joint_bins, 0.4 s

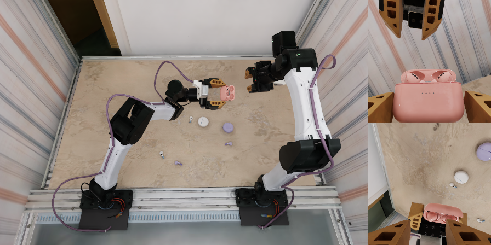R joints 2 92 107 -79 -19 84, 350 -237 294, 39 34 -86, -88 -13 -45, 30. L joints -39 134 84 71 56 2, 352 -155 222, -11 -97 20, -94 3 -35, 60. Camera -174 0 939, 49 0 -87, -1 -100 0

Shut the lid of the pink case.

121 153 119 129 100 144 81 127 128 129 128 122 130 53
